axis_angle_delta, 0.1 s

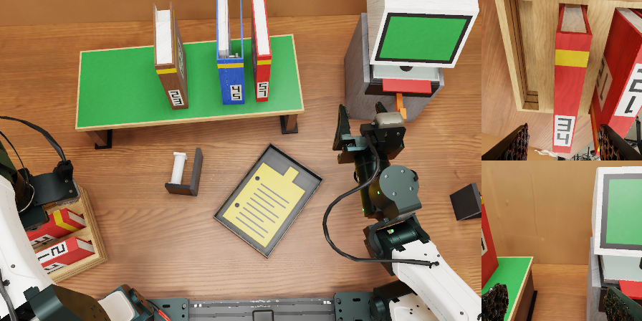R 344 -193 253, 100 5 -1, 5 -100 1, 66. L 185 420 199, -6 23 -97, -90 -44 -4, 46. Camera 16 22 931, 34 1 -94, -3 -100 -2

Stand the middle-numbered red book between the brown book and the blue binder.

right position: 0.0 0.0 0.0; gripper: 6.6
left position: -0.6 0.5 -2.7; rotation: 0.22 0.68 -0.70 5.1; gripper: 4.7
